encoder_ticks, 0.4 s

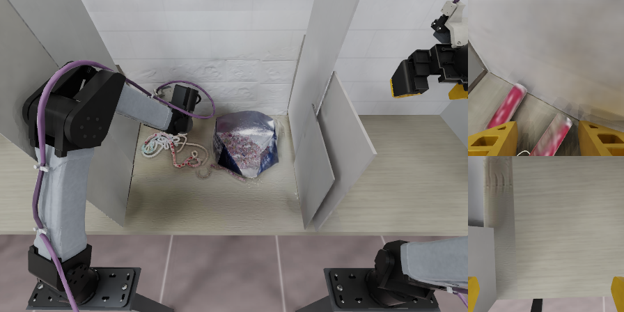R joints -14 78 97 -84 -5 -10, 273 -361 292, 43 -2 -90, -4 -100 0, 93. L joints -22 129 74 10 -46 -32, 515 228 22, 73 48 -48, 53 -85 -6, 41. Camera -81 -9 549, 62 1 -78, 0 -100 -1
1894,2935,3153,1091,1992,1932,93,1796,3511,2888,2160,1519,1685,41

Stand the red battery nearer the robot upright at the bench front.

1894,2935,3153,1091,1992,1932,93,1796,3557,2889,2157,1520,1685,42
